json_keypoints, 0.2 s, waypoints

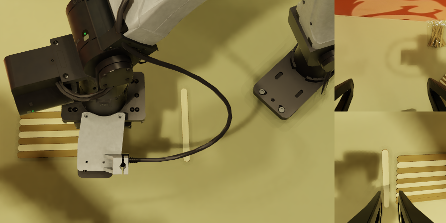R 139 -17 48, 6 10 -99, 66 75 12, 22. L 275 355 309, 48 0 -88, 1 -100 1, 98. Camera -88 74 737, 24 -22 -94, -69 -72 0
{"right": {"points": [131.7, -29.5, 167.1, 125.3, -33.2, 45.5, 153.0, -1.8, 50.4]}, "left": {"points": [218.0, 355.1, 414.3, 276.1, 296.1, 309.3, 274.5, 414.3, 308.5]}}

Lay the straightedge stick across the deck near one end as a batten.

{"right": {"points": [135.8, -28.3, 160.2, 127.9, -34.1, 38.8, 155.3, -3.3, 42.6]}, "left": {"points": [218.0, 355.1, 414.5, 276.1, 296.1, 309.4, 274.6, 414.3, 308.7]}}
